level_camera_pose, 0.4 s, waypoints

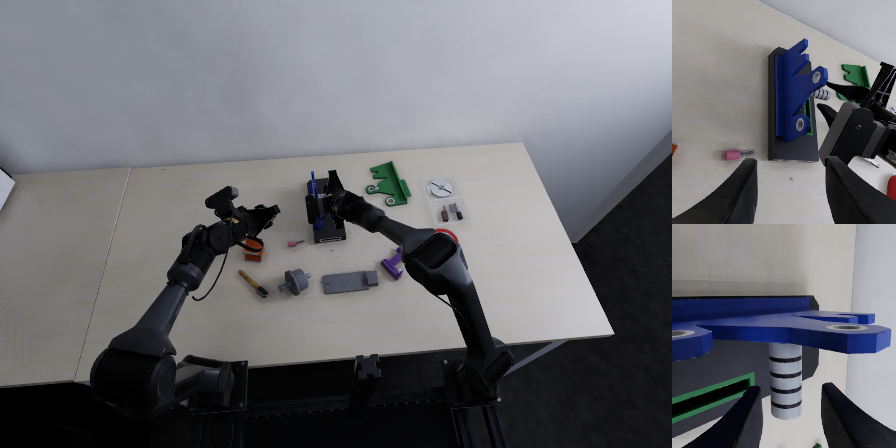R -26 899 672, -25 69 67, -12 -71 69, 32. L -179 760 509, 32 64 70, 84 -54 11, 38. Camera 1005, -1 84 54, 100 1 0
R493725418475569567488429569032 L455690377532564570584446511038

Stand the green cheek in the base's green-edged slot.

R512721419478573564529442576032
